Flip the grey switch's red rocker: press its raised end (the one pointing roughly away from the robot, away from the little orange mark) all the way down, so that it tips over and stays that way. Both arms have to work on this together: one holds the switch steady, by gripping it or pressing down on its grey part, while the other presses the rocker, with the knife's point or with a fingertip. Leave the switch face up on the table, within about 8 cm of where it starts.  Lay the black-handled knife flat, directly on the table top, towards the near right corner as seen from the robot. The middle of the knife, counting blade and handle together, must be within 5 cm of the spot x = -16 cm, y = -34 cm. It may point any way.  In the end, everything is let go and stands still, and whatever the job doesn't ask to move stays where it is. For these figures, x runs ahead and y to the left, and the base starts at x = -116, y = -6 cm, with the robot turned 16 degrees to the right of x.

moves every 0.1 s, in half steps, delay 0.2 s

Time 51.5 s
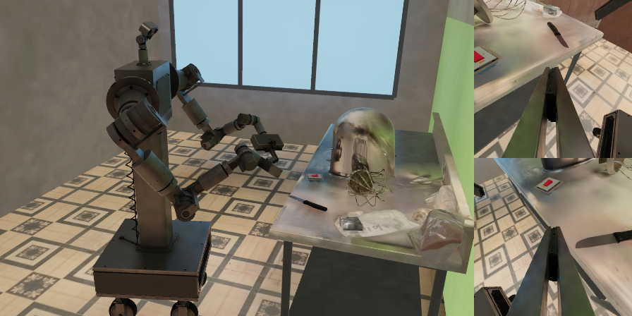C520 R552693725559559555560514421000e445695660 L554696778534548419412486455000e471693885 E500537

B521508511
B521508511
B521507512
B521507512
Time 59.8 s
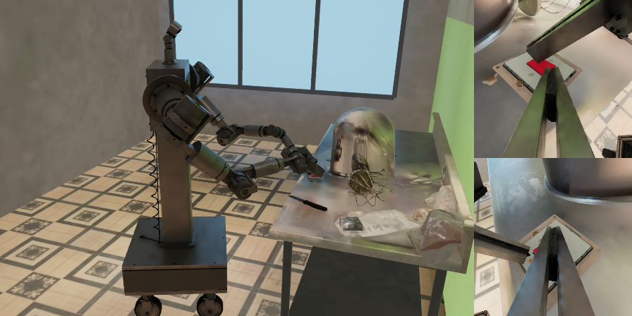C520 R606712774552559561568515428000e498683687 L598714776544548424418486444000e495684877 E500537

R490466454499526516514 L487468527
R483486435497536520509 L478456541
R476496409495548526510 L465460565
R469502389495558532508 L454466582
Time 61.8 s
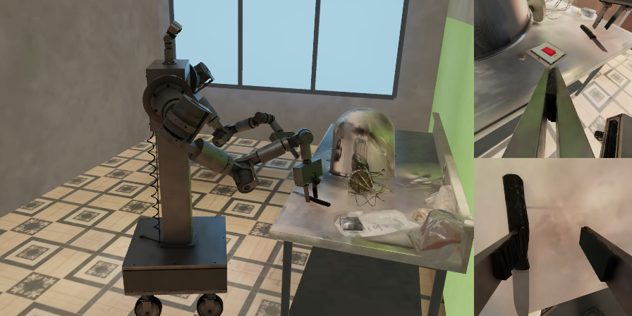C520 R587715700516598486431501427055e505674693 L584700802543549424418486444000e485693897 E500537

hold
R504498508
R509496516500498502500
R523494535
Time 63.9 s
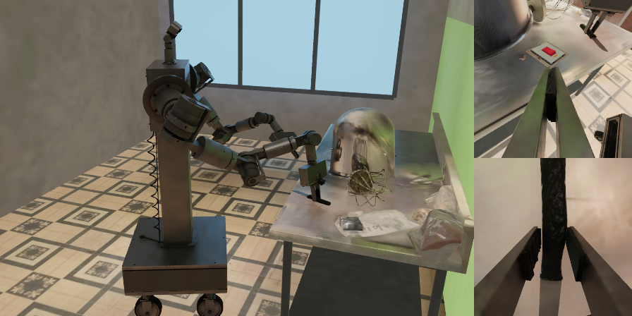C520 R595719710516598486433500426026e510666696 L584700802543549424418486444000e485693897 E500537

R500480500
R500494500
hold
hold
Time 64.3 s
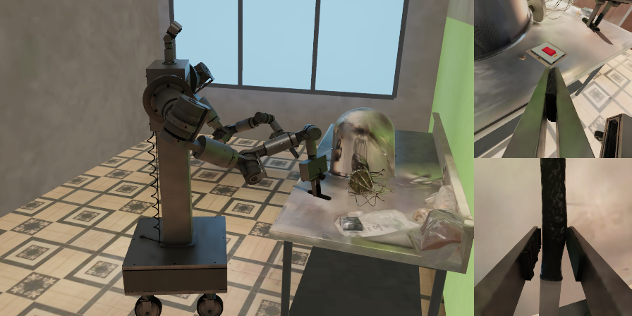C520 R595714710516598486433501426026e511665696 L584700802543549424418486444000e485693897 E500537

R496500490500502500490
R491498480500504500490
R478498453500510500490
R467498431500516500490
R458498408500520500490
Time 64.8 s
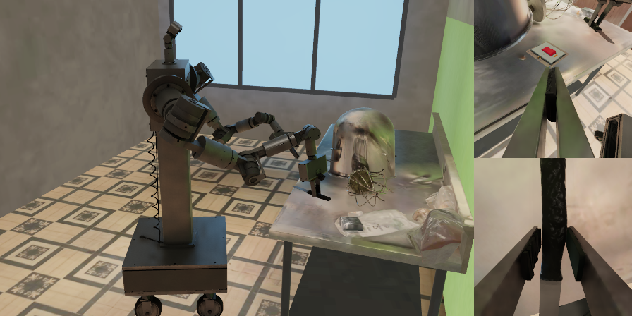C520 R593713707516598486431501428026e510667695 L583700802543549424418486444000e485693897 E500537

R451496392500522500490
R449496386500524500490
R447496386500526500490
R449496390500524500490
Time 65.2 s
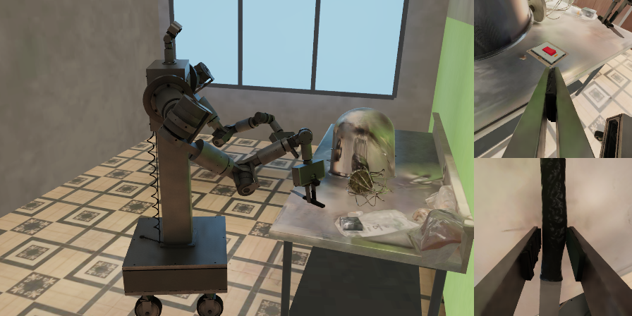C520 R584712687513598484421501439026e505676689 L583700802544549424418486444000e485693897 E500537

R453496394500522500490
R464500416500518500490
R473504439498514500490
R480520457498508500490
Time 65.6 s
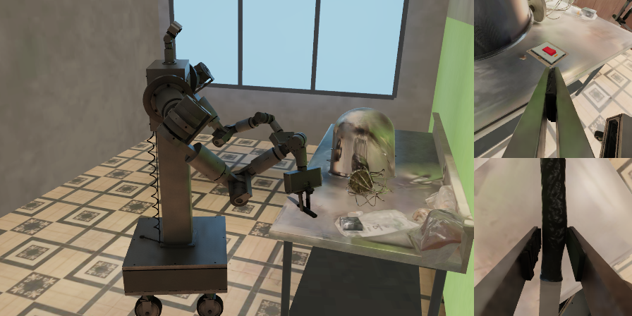C520 R574711664510598482411501454026e501683679 L583700802544549424418486444000e485693897 E500537

R485536469
R489538481
R493536488
R496528494
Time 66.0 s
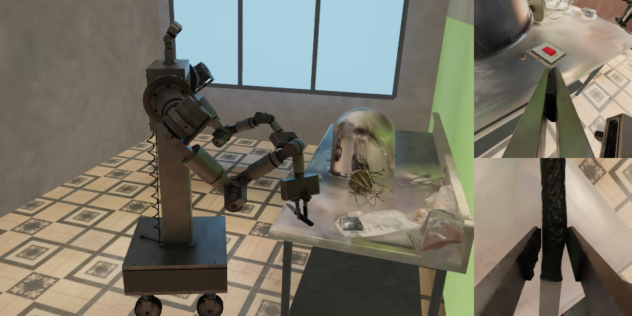C520 R570716655510598481409501458026e498687675 L584700802544549424418486444000e485693897 E500537

R498518500
R500508500
hold
hold
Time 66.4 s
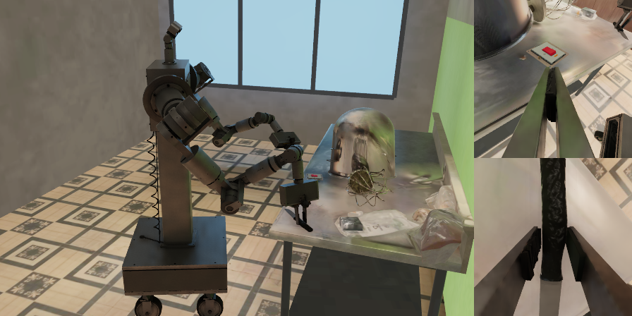C520 R569721654509598481409500458026e495689674 L584700802544549424418486444000e485693897 E500537

hold
R500500500500502500518
R500500500500502500518
R500500500502500500510
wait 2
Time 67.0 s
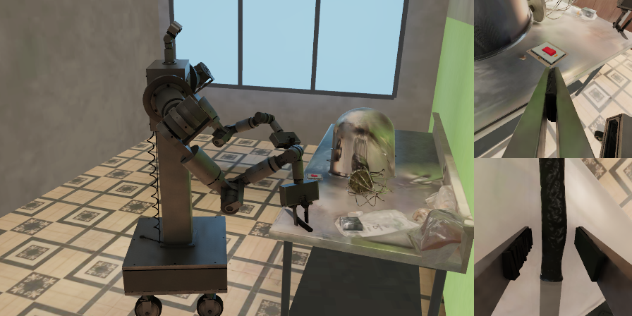C520 R569721654509598481409500458045e495689674 L584700802544549424418486444000e485693897 E500537

hold
R498492502
R498482504
R498460508
R495442512
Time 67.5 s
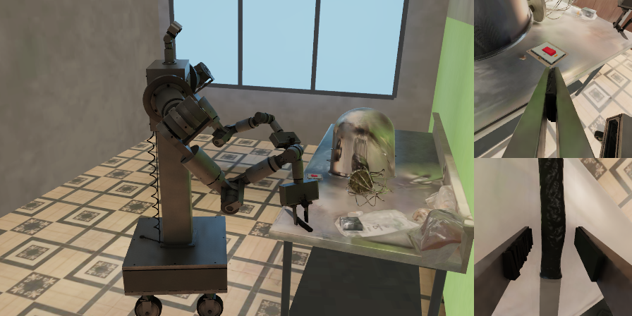C520 R569720655509598481409501459044e496689674 L584700802544549424418486444000e485693897 E500537

R497436514
R497436514
R498454508
R500472504
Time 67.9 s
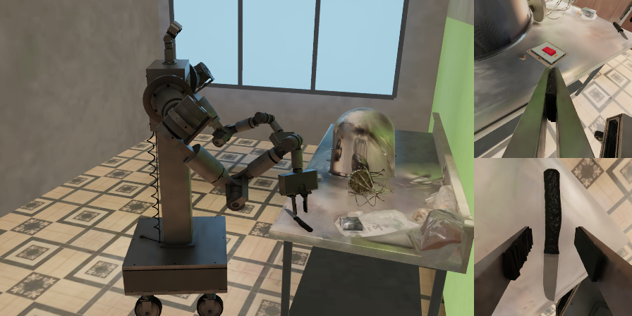C520 R568708657509598481409500459044e500686676 L584700802544549424418486444000e485693897 E500537

R500486502
R502496500
hold
hold
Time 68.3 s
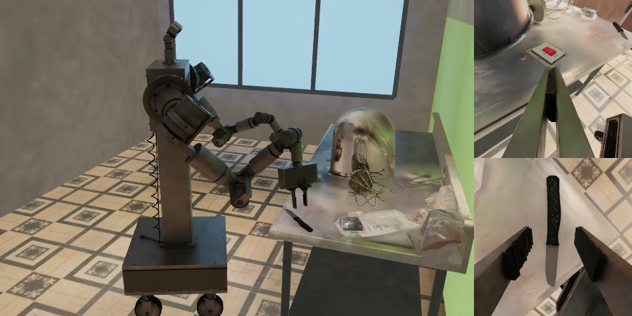C520 R567703658509598481409501459044e503683676 L584700802544549424418486444000e485693897 E500537

hold
hold
hold
hold
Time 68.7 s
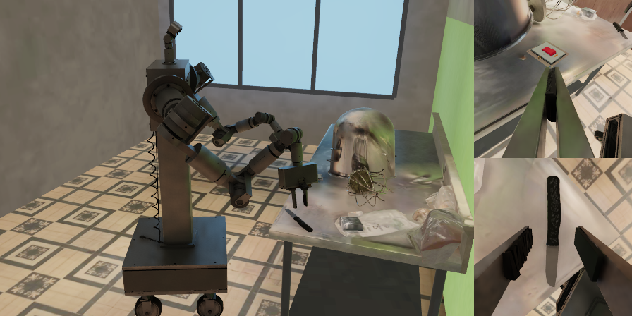C520 R568703658509598481409501459044e503683676 L584700802544549424418486444000e485693897 E500537

hold
hold
hold
hold
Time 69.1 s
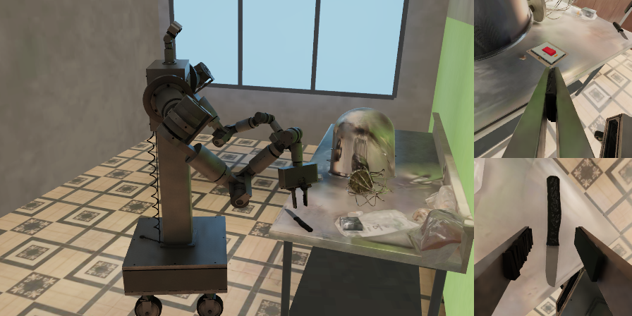C520 R568703658509598481409501458044e503683676 L584700802544549424418486444000e485693897 E500537

hold
hold
hold
hold
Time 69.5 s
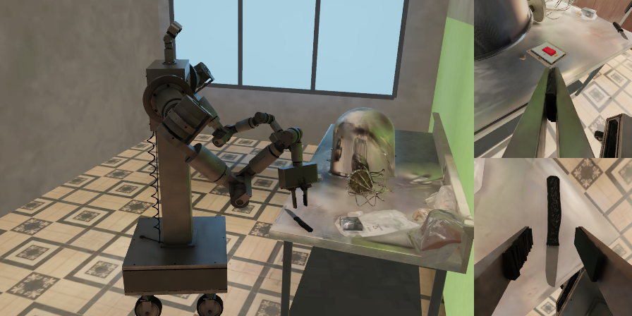C520 R568703658509598481409501458044e503683676 L584700802544549424418486444000e485693897 E500537

done
